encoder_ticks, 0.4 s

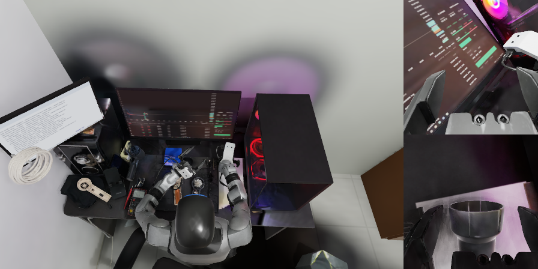R joints -56 -12 26 59 58 33 -37, 427 -167 30, 60 -28 -75, -27 -95 14, 82. L joints -36 36 -47 21 -16 -32 -2, 372 8 194, 65 -72 23, -54 -66 -53, 80. Camera -151 10 1206, 53 -2 -85, 1 -100 2
1412,1909,2346,2718,2706,2424,1623,82,1636,2458,1518,2290,1869,1681,2031,80

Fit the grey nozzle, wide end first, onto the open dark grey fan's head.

1408,1910,2352,2716,2705,2424,1627,84,1636,2458,1518,2290,1869,1680,2031,81
